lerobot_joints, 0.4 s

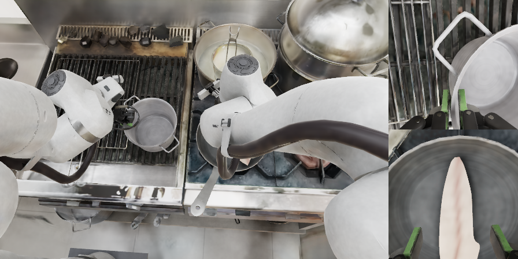R joints 31 13 -3 -134 3 147 -18, 461 -66 108, 0 2 -100, 71 -71 -1, 78. L joints -2 5 -2 -150 -40 163 35, 473 276 110, 20 -20 -96, 0 -98 20, 9. Camera 71 -7 928, 43 6 -90, 7 -100 -3
{"right_j1.pos": 30.8, "right_j2.pos": 13.1, "right_j3.pos": -3.5, "right_j4.pos": -134.1, "right_j5.pos": 3.2, "right_j6.pos": 147.5, "right_j7.pos": -18.2, "right_grip.pos": 91, "left_j1.pos": -2.2, "left_j2.pos": 4.6, "left_j3.pos": -1.9, "left_j4.pos": -149.8, "left_j5.pos": -40.3, "left_j6.pos": 163.5, "left_j7.pos": 34.8, "left_grip.pos": 11}

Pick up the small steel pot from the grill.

{"right_j1.pos": 31.1, "right_j2.pos": 11.5, "right_j3.pos": -4.0, "right_j4.pos": -134.4, "right_j5.pos": 1.8, "right_j6.pos": 145.9, "right_j7.pos": -17.2, "right_grip.pos": 90, "left_j1.pos": -2.2, "left_j2.pos": 4.6, "left_j3.pos": -1.9, "left_j4.pos": -149.8, "left_j5.pos": -40.3, "left_j6.pos": 163.5, "left_j7.pos": 34.8, "left_grip.pos": 0}
